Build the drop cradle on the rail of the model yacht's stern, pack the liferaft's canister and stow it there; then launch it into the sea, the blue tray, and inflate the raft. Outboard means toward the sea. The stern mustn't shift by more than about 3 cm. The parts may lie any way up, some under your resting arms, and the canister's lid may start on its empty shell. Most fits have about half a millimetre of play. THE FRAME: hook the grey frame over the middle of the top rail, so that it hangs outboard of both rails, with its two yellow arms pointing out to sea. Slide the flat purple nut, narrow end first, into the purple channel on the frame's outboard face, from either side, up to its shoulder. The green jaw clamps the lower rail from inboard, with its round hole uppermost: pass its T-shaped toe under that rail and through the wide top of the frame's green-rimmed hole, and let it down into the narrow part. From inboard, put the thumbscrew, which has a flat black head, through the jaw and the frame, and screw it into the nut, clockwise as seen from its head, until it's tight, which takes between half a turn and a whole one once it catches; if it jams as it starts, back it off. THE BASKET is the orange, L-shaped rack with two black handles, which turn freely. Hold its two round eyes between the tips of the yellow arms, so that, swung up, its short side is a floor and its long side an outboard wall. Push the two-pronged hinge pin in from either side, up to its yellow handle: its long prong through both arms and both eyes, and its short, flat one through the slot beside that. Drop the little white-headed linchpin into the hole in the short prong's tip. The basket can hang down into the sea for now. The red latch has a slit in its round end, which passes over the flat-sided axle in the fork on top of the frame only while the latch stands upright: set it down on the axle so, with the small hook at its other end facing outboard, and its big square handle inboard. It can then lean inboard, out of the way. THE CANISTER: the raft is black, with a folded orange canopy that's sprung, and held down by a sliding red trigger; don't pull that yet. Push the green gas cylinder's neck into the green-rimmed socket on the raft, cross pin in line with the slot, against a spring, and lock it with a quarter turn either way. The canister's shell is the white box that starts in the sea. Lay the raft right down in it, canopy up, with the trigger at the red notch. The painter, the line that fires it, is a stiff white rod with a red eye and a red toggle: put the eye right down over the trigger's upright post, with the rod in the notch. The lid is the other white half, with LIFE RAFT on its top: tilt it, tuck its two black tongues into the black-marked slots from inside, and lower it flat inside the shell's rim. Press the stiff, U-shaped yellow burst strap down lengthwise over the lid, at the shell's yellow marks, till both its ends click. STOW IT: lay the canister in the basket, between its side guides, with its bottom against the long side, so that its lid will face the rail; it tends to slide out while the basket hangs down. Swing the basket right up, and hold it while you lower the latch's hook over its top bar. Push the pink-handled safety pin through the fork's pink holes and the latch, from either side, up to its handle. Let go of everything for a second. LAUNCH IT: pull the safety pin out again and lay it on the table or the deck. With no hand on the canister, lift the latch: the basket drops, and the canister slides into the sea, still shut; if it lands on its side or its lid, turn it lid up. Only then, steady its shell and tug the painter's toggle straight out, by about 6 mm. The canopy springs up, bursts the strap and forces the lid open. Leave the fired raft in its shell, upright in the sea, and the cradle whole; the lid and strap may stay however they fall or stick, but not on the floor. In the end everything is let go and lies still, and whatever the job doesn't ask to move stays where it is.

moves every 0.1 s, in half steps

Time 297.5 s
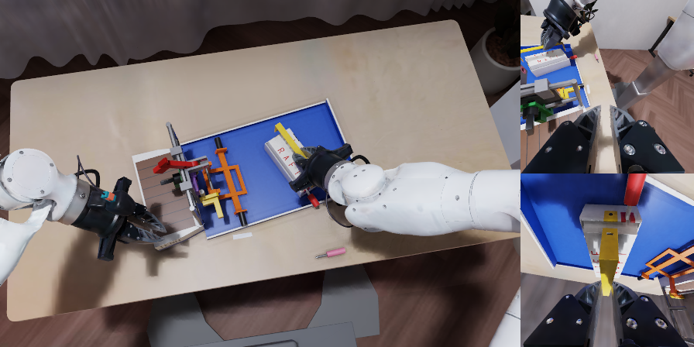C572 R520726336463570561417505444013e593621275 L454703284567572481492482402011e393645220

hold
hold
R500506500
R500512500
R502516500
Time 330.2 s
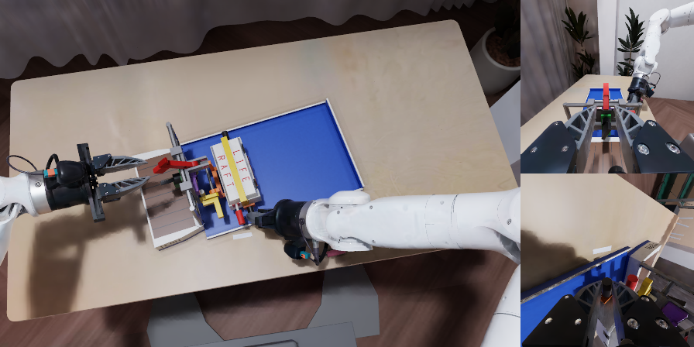C572 R494737303431570520428435476014e596639274 L447694313592526530531500405025e394643222

R508484503
R506484501499500504490
R506482501
R506482501497500504490
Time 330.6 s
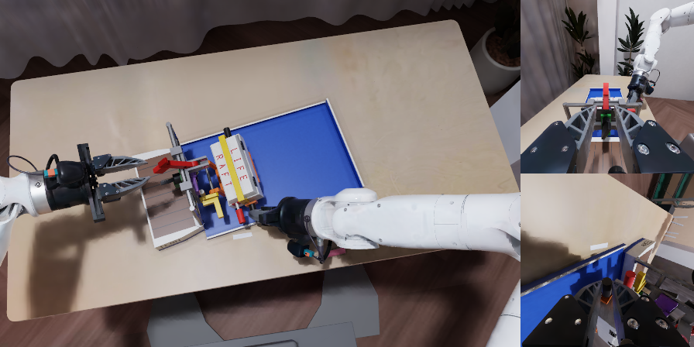C572 R496734304429568520429433477014e598638273 L447694313592526530531500405025e394643222

R504482501497500504490
R502482500499500504490
R502482500499500504490
R502480500497500506490
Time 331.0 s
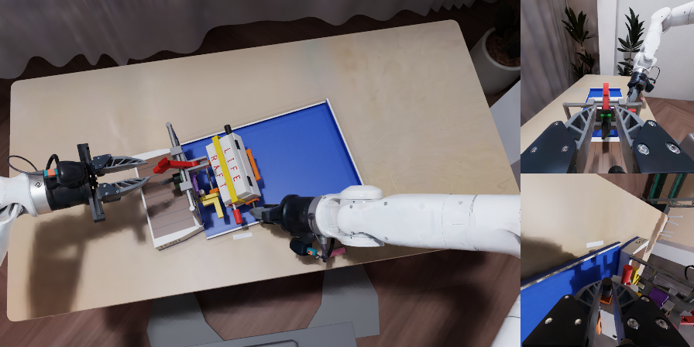C572 R496730304427566519431431478014e600637271 L447694313592526530531500405025e394643222

R500480498
R498480498499500504490
R498482498
R496482497497500504490
